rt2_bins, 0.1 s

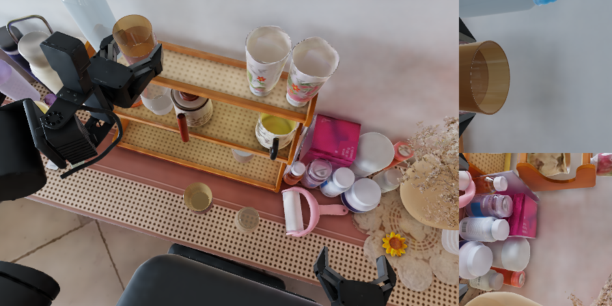R 255 -221 178, 95 16 -28, 17 -99 1, 107. L 455 280 368, 99 -7 -15, -8 -100 -1, 68. Camera 166 14 814, 30 10 -95, 32 -95 0

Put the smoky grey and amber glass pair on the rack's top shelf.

0 128 128 128 128 128 128 0 134 127 124 128 128 130 136
